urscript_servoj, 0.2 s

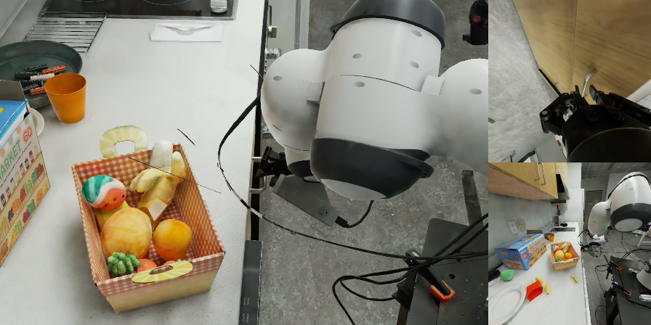R joints 33 57 -52 -130 159 140 -60, 519 -281 86, 67 -29 -68, 74 24 62, 32. Camera 216 692 959, 27 -73 -63, -94 -34 0
servoj([0.5845, 1.0002, -0.9110, -2.2674, 2.7687, 2.4506, -1.0501])
rq_move(163)

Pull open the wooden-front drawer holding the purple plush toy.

servoj([0.5811, 0.9974, -0.9037, -2.2640, 2.7558, 2.4574, -1.0248])
rq_move(164)
